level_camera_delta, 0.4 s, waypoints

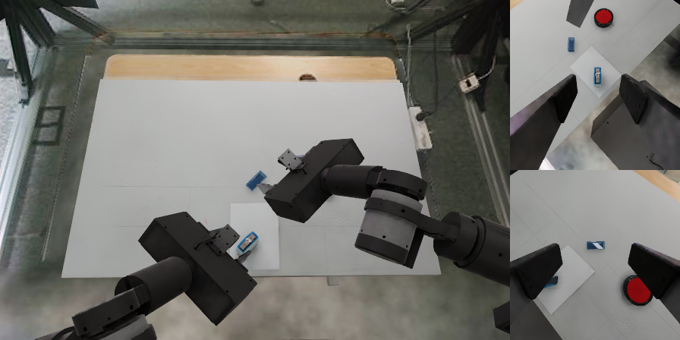R 74 657 277, -41 83 38, 69 1 72, 74. L -14 627 131, 37 84 39, 72 0 -69, 50. Camera 784, 4 92 40, 100 -4 0

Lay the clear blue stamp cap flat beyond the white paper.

done
